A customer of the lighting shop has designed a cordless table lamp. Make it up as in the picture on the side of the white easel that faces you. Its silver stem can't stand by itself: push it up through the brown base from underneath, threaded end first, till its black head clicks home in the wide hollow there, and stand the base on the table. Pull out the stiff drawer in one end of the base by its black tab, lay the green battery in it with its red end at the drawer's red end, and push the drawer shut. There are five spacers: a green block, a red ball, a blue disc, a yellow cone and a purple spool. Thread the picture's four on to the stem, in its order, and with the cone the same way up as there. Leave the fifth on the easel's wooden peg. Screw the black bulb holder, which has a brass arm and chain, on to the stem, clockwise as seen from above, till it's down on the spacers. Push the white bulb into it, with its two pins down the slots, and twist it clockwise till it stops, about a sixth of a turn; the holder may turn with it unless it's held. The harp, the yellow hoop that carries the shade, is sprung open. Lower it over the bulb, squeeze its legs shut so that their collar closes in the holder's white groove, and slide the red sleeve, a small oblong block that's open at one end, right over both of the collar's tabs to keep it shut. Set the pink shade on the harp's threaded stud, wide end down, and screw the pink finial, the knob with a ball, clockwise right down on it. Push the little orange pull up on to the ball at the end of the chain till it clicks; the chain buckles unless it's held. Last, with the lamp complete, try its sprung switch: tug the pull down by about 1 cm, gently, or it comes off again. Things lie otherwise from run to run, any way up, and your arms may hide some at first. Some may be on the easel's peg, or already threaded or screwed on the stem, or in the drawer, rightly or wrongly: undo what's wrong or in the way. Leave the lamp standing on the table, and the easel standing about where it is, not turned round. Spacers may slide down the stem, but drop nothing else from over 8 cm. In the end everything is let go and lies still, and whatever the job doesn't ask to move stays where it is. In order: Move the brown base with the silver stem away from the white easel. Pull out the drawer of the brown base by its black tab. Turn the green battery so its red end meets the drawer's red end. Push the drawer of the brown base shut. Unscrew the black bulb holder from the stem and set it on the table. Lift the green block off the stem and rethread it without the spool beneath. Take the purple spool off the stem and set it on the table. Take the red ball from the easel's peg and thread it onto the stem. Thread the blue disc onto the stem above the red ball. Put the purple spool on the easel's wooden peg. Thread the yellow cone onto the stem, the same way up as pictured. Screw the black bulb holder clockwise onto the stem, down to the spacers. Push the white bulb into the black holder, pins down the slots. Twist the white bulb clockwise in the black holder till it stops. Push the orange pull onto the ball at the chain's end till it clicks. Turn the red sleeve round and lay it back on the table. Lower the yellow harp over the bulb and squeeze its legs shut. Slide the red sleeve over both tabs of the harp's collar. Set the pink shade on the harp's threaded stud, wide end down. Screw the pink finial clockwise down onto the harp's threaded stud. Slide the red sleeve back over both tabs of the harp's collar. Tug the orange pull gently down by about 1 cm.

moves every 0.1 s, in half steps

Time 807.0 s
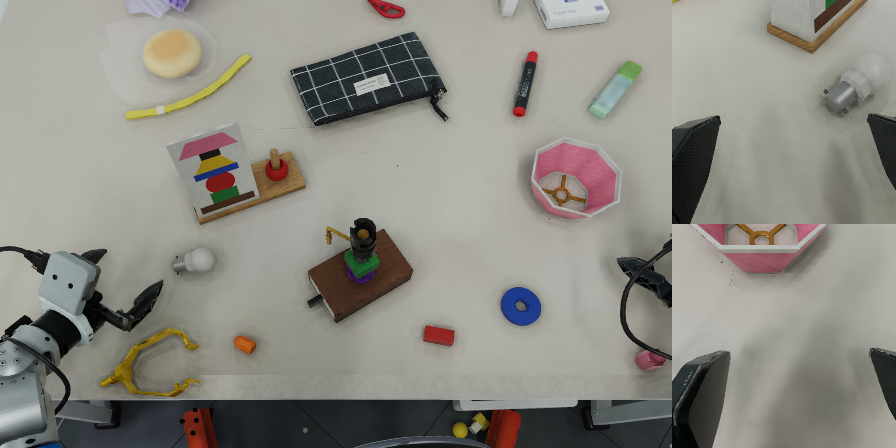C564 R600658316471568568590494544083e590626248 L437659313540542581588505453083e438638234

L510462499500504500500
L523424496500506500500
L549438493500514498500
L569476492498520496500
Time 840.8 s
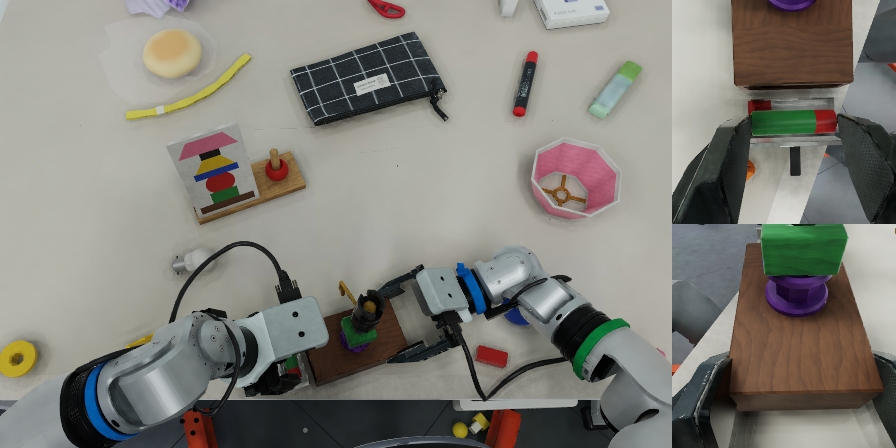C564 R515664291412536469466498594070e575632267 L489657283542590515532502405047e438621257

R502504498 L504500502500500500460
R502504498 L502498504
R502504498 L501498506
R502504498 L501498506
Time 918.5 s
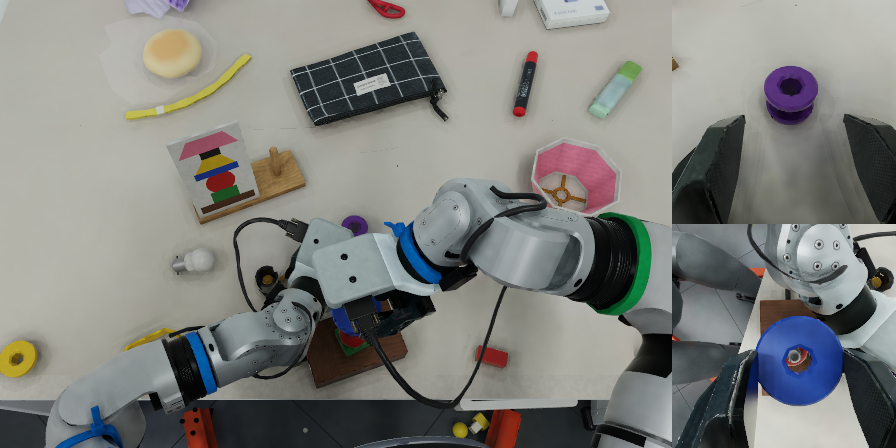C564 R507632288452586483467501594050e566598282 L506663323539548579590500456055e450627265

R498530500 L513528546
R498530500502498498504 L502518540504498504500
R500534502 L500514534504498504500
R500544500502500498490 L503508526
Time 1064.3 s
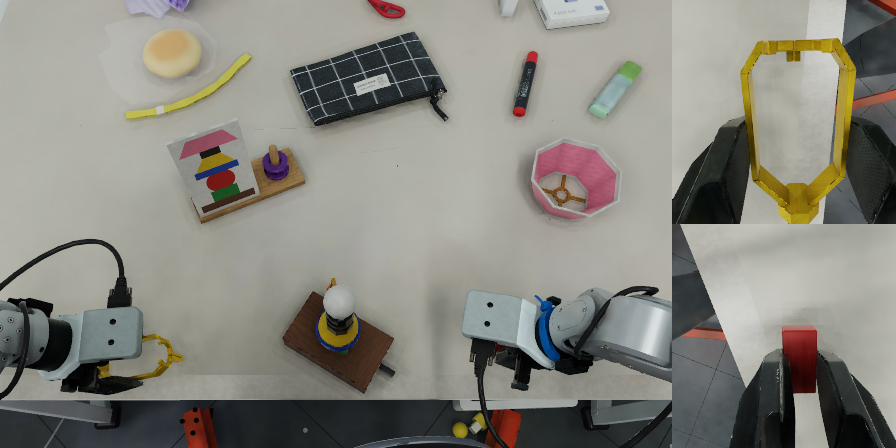C564 R550660284474596507527500596018e588592258 L445659282547588505509500400046e429596240

hold
R498498502
R498498502
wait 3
R498498502
hold
hold
R493502507502478502490 L494500513502476498490
R486506515504454502490 L491498527504454496490
R490510521506436501490 L486502533504436496490
R498512522506432499490 L487508531500434496490
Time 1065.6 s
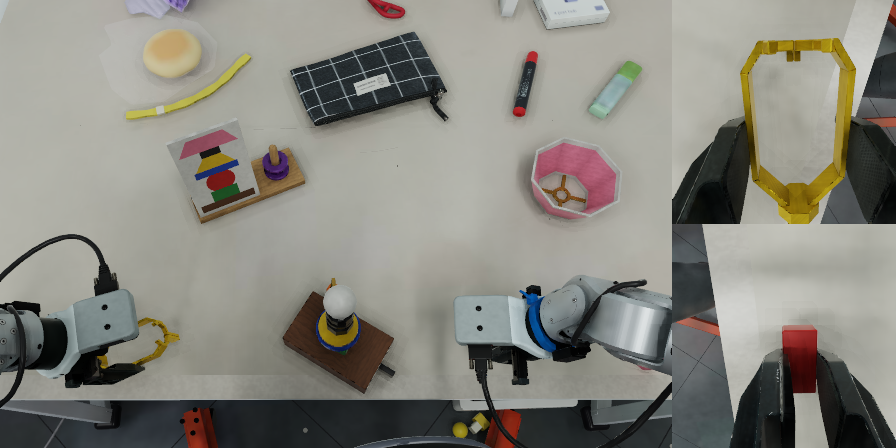C564 R547661286471596500500500600018e586593261 L444658287545587520535503406046e429595238

R502510520504432498490 L483512526498432496490
R504510519504432498490 L483514524498432498490
R506508517504432498490 L481512522498432498490
R508508515506432499490 L482512520496432498490
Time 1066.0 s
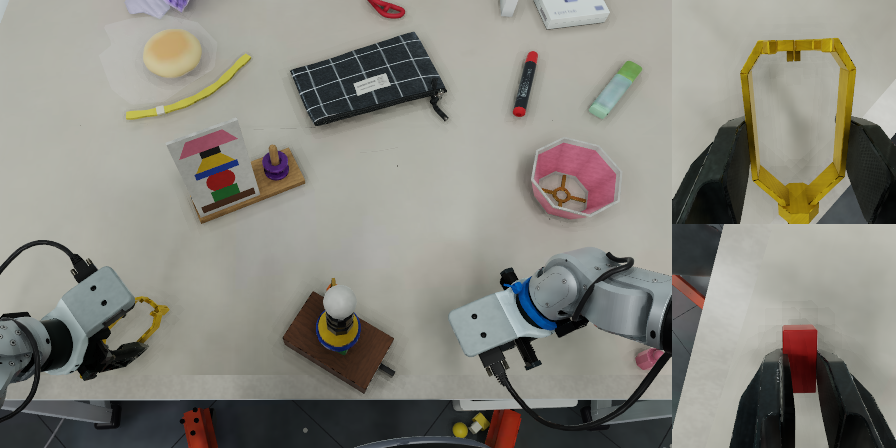C564 R547662289473596491460498592018e584593265 L441659292535586537569503428046e429595237

R508506515506432499490 L482510520496432498490
R511504513504432498490 L482508520496432498490
R511504513504432496490e488518521 L482504520496434500490
R512502515504432496490e488520521 L484502520494434499490
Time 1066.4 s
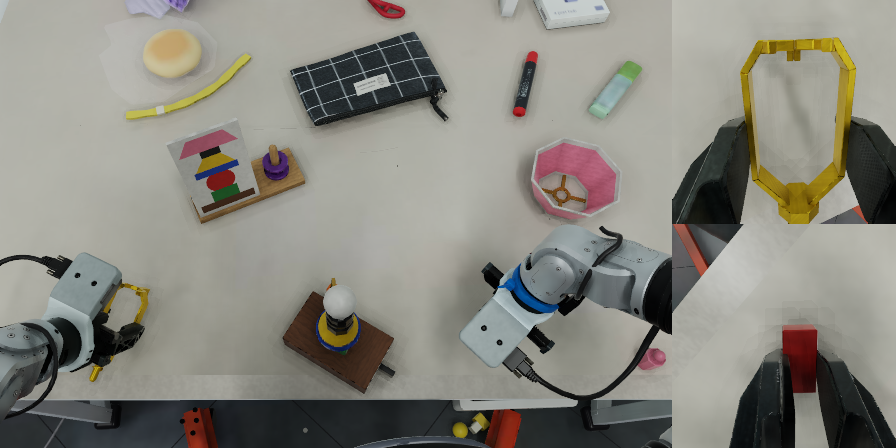C564 R548664291480596481427497568018e582595270 L437660296518586547592502462046e429594238

R508498519508432499490 L486508517494438499490
R508492523508430501490 L488516515494440497490
R510496517506432499490 L491532511496462500490
R512496517504432498490 L495548506498482500490
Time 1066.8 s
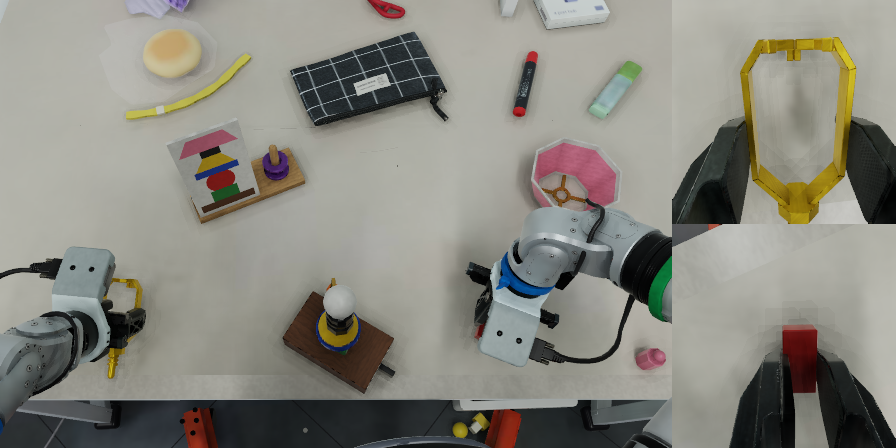C564 R549664294489597478405496531018e578598274 L435663298505588548600500491046e430595241

R512494515504434498490 L496536504
R514492516502434498490 L496520502
R512490517500434496490 L496506502
R510490517501434494490 L496506500
